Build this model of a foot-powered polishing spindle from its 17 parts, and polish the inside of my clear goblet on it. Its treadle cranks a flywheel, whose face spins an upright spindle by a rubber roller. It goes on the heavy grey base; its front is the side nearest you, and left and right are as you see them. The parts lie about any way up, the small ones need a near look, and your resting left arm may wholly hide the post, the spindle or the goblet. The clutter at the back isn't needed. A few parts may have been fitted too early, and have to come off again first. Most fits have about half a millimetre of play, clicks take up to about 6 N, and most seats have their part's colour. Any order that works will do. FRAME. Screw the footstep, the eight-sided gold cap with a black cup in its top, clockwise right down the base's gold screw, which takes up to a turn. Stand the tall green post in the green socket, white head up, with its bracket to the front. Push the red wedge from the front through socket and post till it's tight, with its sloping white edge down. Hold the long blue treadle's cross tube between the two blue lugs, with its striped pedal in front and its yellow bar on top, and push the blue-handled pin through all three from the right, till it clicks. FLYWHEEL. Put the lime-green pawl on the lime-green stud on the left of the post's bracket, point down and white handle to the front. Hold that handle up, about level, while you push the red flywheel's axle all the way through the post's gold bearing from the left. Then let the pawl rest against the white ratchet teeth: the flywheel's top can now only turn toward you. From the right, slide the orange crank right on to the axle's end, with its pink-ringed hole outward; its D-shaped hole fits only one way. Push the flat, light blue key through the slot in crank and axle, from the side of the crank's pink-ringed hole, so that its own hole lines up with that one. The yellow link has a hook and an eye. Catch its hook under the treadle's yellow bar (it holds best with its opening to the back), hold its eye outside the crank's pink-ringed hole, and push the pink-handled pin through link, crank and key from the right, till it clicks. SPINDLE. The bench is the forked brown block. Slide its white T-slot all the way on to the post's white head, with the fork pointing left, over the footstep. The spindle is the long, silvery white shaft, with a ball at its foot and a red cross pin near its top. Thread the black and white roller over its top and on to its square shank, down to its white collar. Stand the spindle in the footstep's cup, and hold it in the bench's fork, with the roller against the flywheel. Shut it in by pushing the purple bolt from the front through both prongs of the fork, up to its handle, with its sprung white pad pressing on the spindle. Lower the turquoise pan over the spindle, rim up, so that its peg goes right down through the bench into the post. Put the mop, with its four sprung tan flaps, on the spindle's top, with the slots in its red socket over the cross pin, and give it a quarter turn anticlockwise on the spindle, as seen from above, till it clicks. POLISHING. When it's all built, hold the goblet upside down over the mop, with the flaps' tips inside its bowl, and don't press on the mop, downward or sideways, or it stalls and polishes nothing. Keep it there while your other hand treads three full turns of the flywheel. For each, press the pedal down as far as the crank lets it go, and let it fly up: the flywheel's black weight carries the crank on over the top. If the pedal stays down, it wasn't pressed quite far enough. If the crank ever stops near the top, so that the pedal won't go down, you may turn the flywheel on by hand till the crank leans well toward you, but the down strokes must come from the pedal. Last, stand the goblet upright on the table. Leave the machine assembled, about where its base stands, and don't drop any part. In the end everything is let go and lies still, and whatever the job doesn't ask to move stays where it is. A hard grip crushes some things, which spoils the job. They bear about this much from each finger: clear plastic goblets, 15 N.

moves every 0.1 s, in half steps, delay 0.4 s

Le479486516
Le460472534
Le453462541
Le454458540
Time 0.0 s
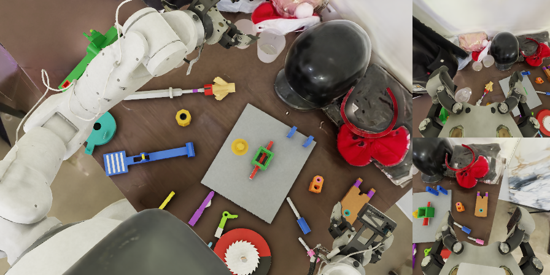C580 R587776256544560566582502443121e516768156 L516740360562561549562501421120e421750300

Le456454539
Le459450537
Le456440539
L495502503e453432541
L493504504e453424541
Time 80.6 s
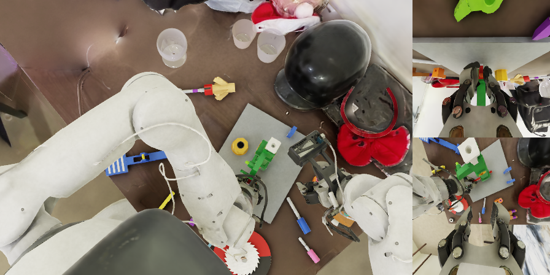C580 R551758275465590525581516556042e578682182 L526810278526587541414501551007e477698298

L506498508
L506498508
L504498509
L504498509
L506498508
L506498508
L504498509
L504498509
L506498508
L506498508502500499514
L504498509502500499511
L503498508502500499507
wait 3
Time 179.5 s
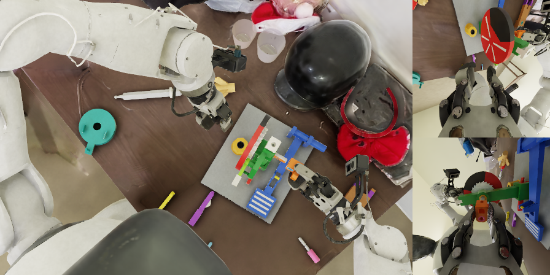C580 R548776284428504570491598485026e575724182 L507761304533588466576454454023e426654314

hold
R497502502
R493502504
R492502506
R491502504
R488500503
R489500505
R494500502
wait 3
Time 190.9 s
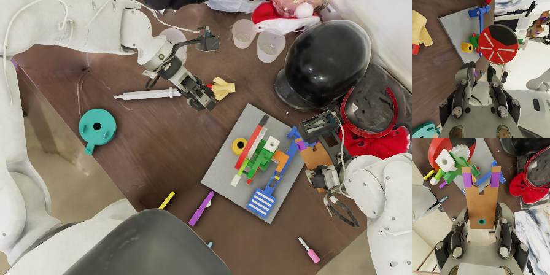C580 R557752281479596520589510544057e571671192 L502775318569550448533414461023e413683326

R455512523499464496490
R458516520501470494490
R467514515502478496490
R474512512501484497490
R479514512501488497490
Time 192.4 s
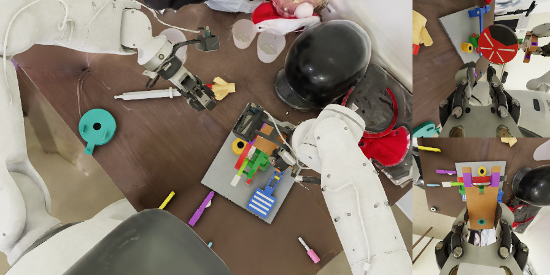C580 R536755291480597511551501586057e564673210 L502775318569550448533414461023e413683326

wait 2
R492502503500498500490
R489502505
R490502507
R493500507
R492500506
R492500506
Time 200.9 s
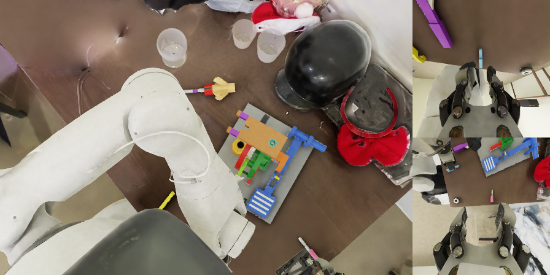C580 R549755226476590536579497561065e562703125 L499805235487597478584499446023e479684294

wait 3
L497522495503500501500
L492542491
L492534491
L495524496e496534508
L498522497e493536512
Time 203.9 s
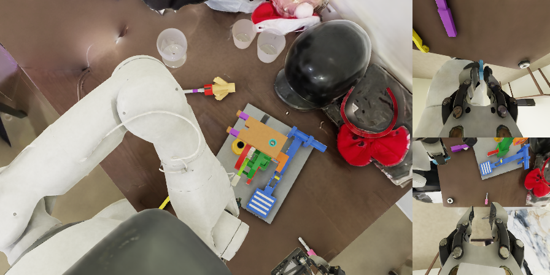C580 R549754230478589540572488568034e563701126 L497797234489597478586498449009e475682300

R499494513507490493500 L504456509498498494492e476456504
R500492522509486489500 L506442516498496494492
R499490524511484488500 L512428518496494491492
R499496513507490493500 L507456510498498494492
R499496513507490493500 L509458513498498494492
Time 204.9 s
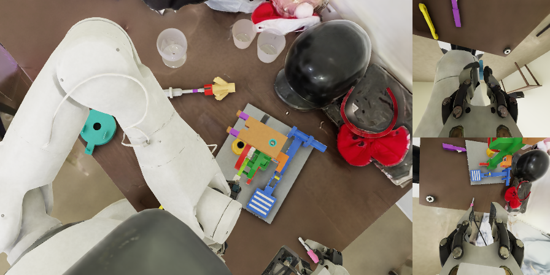C580 R549750239482584550552465578034e565699129 L500770240501596473589486456009e459662306

R500490522511484488500 L533442538494498487492
R501496512506490494500 L522464522494498492492
R499496513506490494500 L527472523494500492492e478486500
R501494519511486491500 L537468533492502491492e477488501
R499492520511484488500 L549460549491500487492
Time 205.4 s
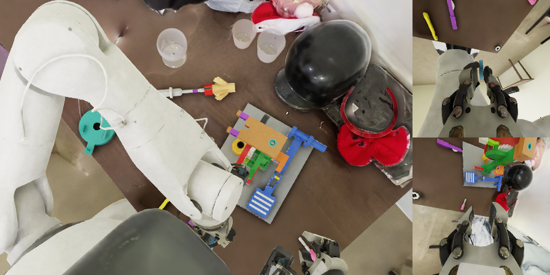C580 R549748243482582555540455580034e566697130 L504759245508595469588479458009e449656309

R499496510507490493500 L530476531494498492492
R501496512507490493500 L532486529494500494492e496498501
R499494517511486491500 L543486536492504491492e503502501
R500490522512484489500 L558484551491502487492
R501496512506490494500 L533490531493502493492
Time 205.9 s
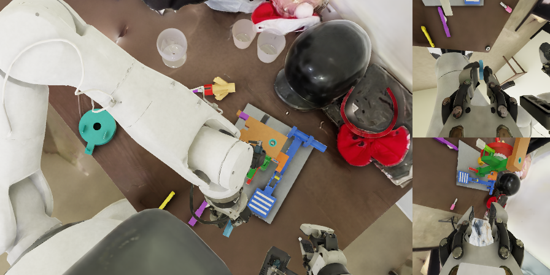C580 R548745248482578560524444580034e567696132 L513749253517591462585467459009e441655312

R501496512506490494500 L534498530492502496492
R499492517511486491500 L548498536490504492492e520516501
R502490521512484489500 L560500547489504491492e526520502
R501496512506490494500 L534502530494502494492
R501496512506490494500 L536504529494502494492
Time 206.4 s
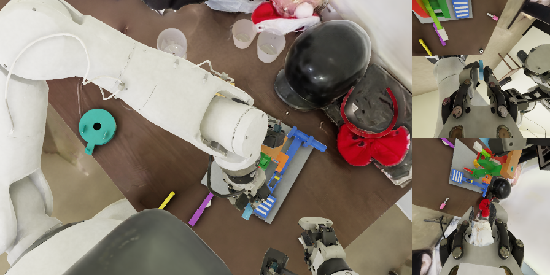C580 R548743252481575564511437577034e568695133 L523745262522587455581458459009e441657313

R499492517511486491500 L548502533491506494492
R502492521512484489500 L562504543490506492492
R501496512506490494500e502484506 L538506525492504496492
R502498511506490494500e503484508 L539498522493504497492
R501492516511488491500 L547490520491508497492
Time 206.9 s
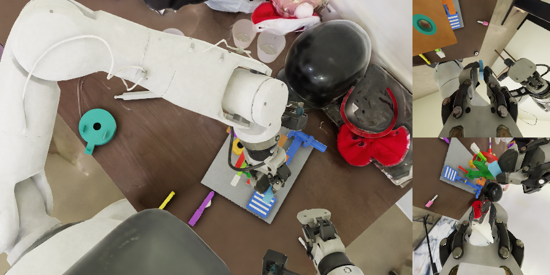C580 R548741256479571568496430571034e569694134 L534745270526581448576449459009e446662314

R503492515509488492500 L553490525492506496492
R501496512507490493500 L542494520493504497492
R503500508504496495500 L524496511
R501498512506490494500 L509500503
R499494517511482491500
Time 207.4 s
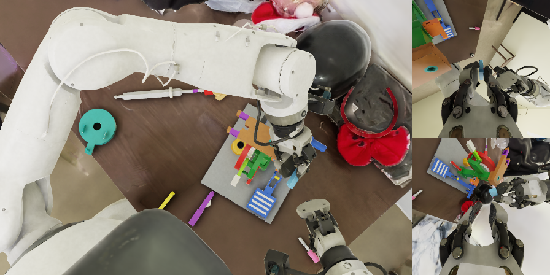C580 R548739260476566571482425564034e570692136 L546743277526576440571443459009e455668312

R502494518511484491500
R501500509504492495500
R500500507504494495500
R499498510506492494500
R501498512506490494500
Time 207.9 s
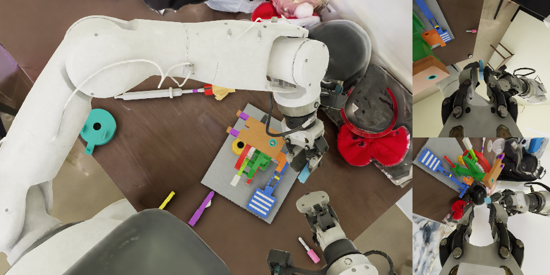C580 R547737263473562573470422555034e571690138 L550743279526574438570441459009e459671311

R501498512507490493500
R502498511507490493500
R502502506503494498500
R502504503
R500504500
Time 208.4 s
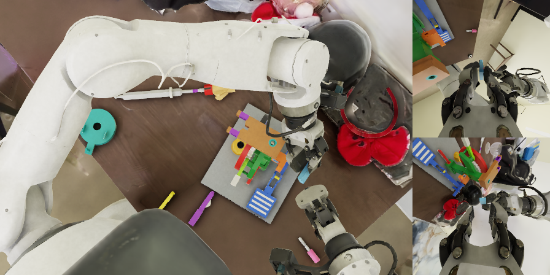C580 R547735266470560575461421548034e572689140 L550743279526574438570441459009e459671311

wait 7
R497510509
R494516516
R491518516
R493514512
R495512511
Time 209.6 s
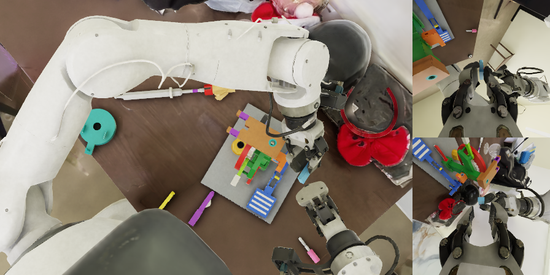C580 R547735268469558575458421544034e572688142 L550743279526574438570441459009e459671311

R497506507
R497506507499498498500
R497506509
R497508509
R496506508
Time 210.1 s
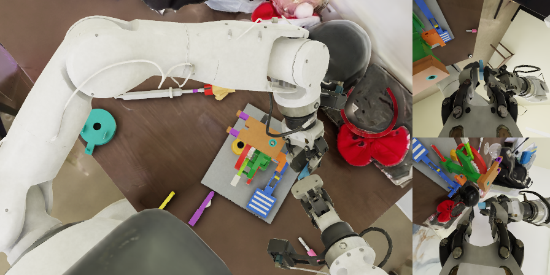C580 R546739271469558575458421544034e574687146 L550743279526574438570441459009e459671311

R499502506500500500466
R499500503500500500466
R501498502500500500480
R500498500500500500486
R500498500500500500486
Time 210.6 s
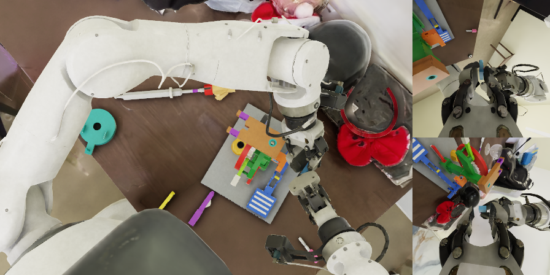C580 R545740273468559574457421544027e575686149 L550743279526574438570441459009e459671311

R500500500500500500486
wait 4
L500500500499500498514
L500500500499500498511
L500500500500500500508
hold
hold
hold
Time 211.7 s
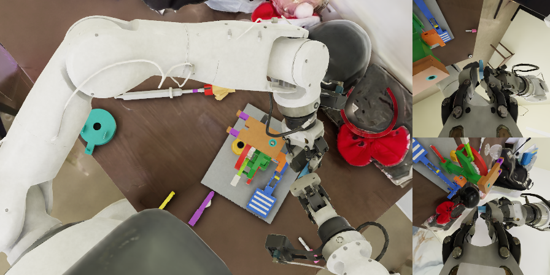C580 R545740273468559574458421544015e575686149 L550743278526574438570441459014e459671311

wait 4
R480516487503502505490 L495488511
R457532475506502508490 L488478522
R442544464504500514490 L488470532
R458532473502500511490 L494478523
R463534477502500511490 L477490527507496496500
R456542477507500514490 L457498536513494494500
R447554468507500517490 L447496543514494493500
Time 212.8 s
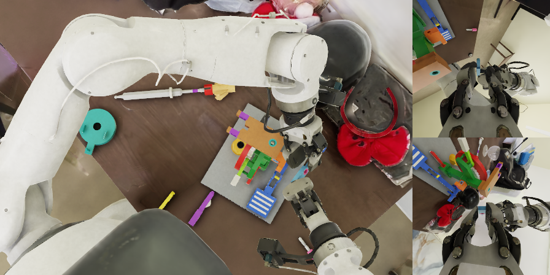C580 R542743271468556577460419542016e575688147 L549741280525574437570441459019e458670311

R465538476503500512490 L463496524509498496500
R470540479506500516490 L458498528511496495500
R470546484513502520490 L448502537516494492500
R468560478510502522490 L441502544516492492500
R480556492508500523490 L442500539514494493500
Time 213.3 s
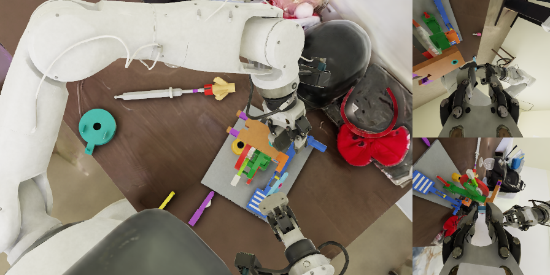C580 R530753264462547580470412537015e574695143 L542738289531577444569441457019e446664315

R494554506511500524490 L440500540516494492500
R503552512509502521490 L443500538516494492500
R501536504503500512490 L464500522508496494500
R506524516503498508490 L472500516505498497500
R512520526506498508490 L472502519507498496500
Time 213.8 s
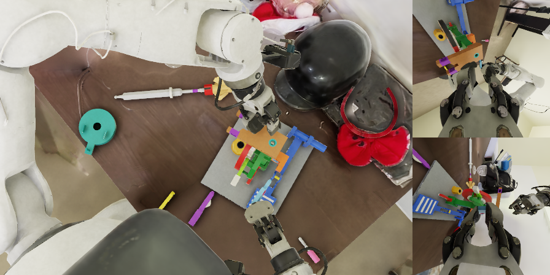C580 R524762262455528585487404525015e575700147 L529738299539582457567443452019e430660318

R515522526504498507490 L473500520507496496500
R510522519503498505490 L478500514505496497500
R507516517503498505490 L482500512505498497500
R504512514 L485502510
R505510511502500503490 L487502509503498498500
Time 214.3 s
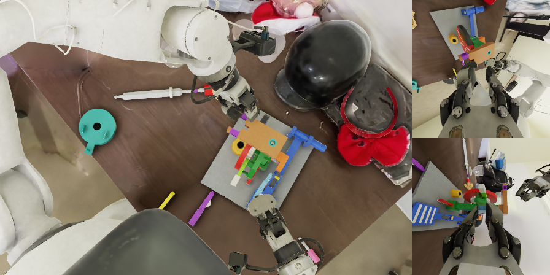C580 R526770266452518586498402520015e578705158 L520738305544583466566444450019e418659318

R505508511 L488502508
R505510511502500503490 L487500506502498499500
R505508511503498505490 L488500508504498499500
R504508507 L490502507
R502504503 L494502502
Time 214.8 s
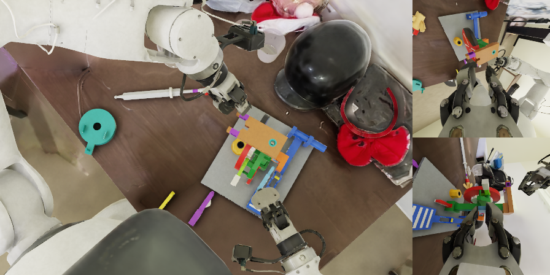C580 R527773270451514586501401517015e579708164 L516738308547583470566445449019e412659318

hold
hold
hold
hold
hold
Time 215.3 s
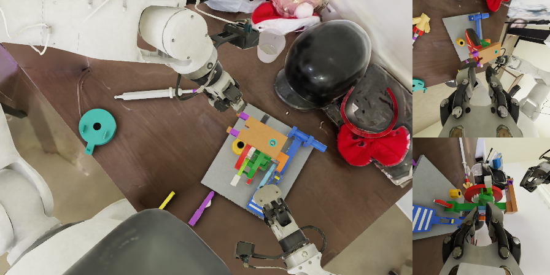C580 R528774272450512586503401516015e579709166 L514738309547584472566445448019e410659318

hold
R502500503
R504500507498498501490
R506500508
R507500510
R507500510
R506500508
R503502505
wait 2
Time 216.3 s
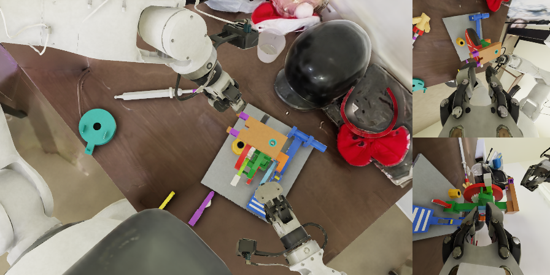C580 R529774273449512585504401516015e579709168 L514738309547584472566445448019e409659318

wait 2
R504502507
R508502512500498500490
R508502512
R507502510
R508502509500498500490
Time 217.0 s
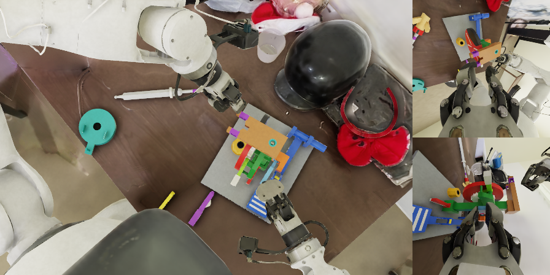C580 R530774274449512585504401516015e579710169 L514738309547584472566445448019e409659318

R509502511
R508504512
R507504510
R503502505
Re498508494
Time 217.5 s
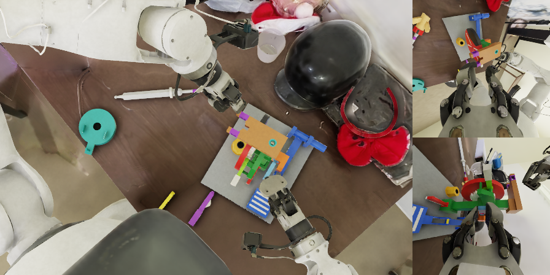C580 R532775277447512584504401516015e579710171 L514738309547584472566445448019e409659318

Re498508494
hold
hold
hold
R503500501500500500514
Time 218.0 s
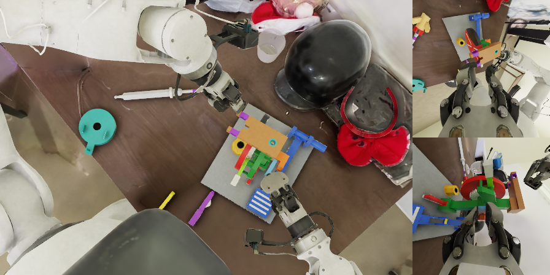C580 R532775279447512584504401516015e579711172 L514738309547584472566445448019e409659318

R503500501500500500510
R500500500500500500508
hold
hold
hold
hold
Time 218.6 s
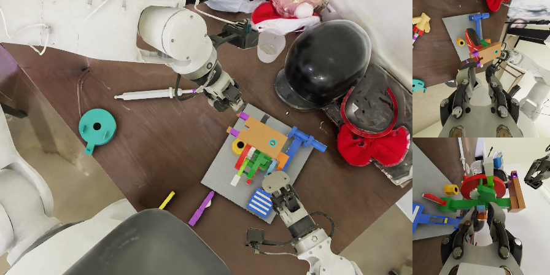C580 R533775279447512584504401516024e579711171 L514738309547584472566445448019e409659318

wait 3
R512500485498502501500 L481512482503500505505
R521500470496504501500 L463526462508498509505
R528502462494504502500 L452532450509500511500
R518500476 L468520463506500508500
R518506483489508502506 L471522467506502508500
R517512482482512505506 L463530462509502511500
R519512478480514506500 L452538450509502513500
R513506487488508503500 L468524466506502508500
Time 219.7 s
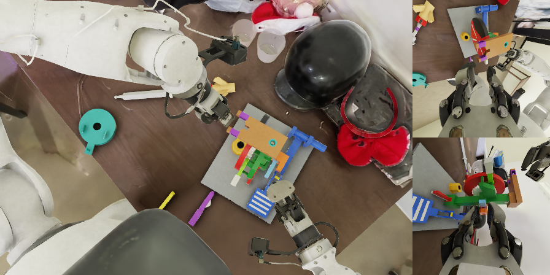C580 R536775273448513585505402519024e579710166 L507743303542588477570452446023e406659317

R513506487488508503500 L470528469506502508500
R517512482483512504500 L465538466508502512500
R519512478482514505500 L456546452508504516500
R513506487488508503500 L471532467505502511500
R511506488488508503500 L473534467504502509500e530484495
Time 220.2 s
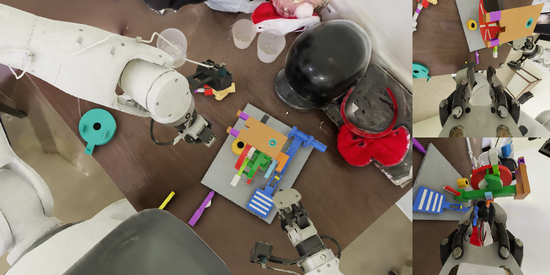C580 R539778269455523586511406531030e578707159 L499750295535592484573462443023e406658316

R515512483482512505500 L471546467505502511500e543482496
R517514479480514506500 L459554460504504514500
R513506487488510503500 L472536473502502511500
R513506487488510503500 L474540472502502511500
R517512482483512504500 L475550469504500509500e562500500
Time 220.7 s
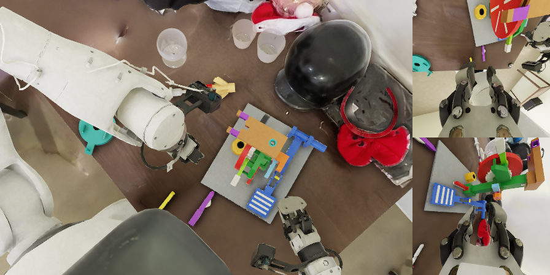C580 R543782264462535586518412544030e577705154 L491759287526596489576473441023e411656316

R518514481482512505500 L465560458503502512500e575504498
R513506487488508503500 L475542473502502511500
R513506487488510503500 L478544474501502509500
R515512483482512505500 L481554472503500508500
R517514479480512506500 L473564463502500511500
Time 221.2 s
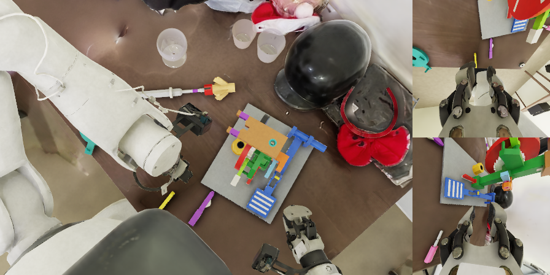C580 R546785260469547583526420555030e576703148 L484771279517598493577482439023e423656316

R514506488488508503500 L482542473500502507500
R514506488489510502500 L485544474500502507500
R515512483483512504500 L485556474503500508500
R517514479480514506500 L477566465502500511500
R511506488488508503500 L485544474500500507500
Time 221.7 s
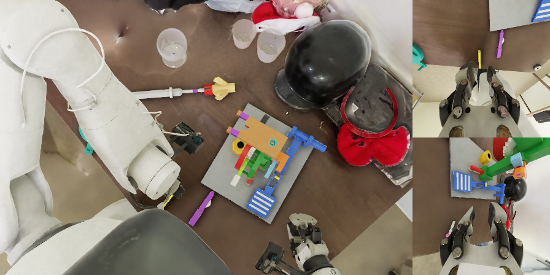C580 R550788255474557578534430563030e575702145 L478784273510599496578490439023e439663317

R511506488488508503500 L488546474500500507500
R517512482483512504500 L488558474503500505500
R519512482481514503500 L482568469503500508500
R512504489488508503500 L485546477500500507500
R516508485483510504500 L495520489
